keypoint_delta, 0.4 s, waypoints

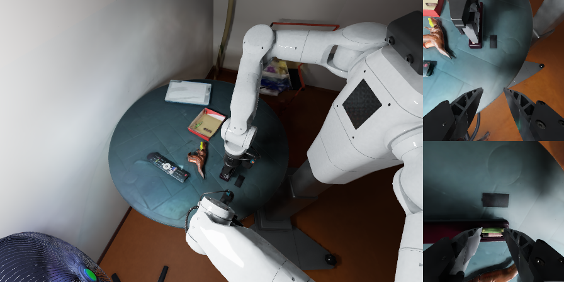R 73 722 341, -5 100 -8, -48 -9 -87, 44. L 40 669 158, 18 93 33, 87 0 -49, 40. Camera 753, 0 82 57, 100 0 0

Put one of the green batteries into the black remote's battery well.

R499505499496500493506503511 L500500500496500502504500497
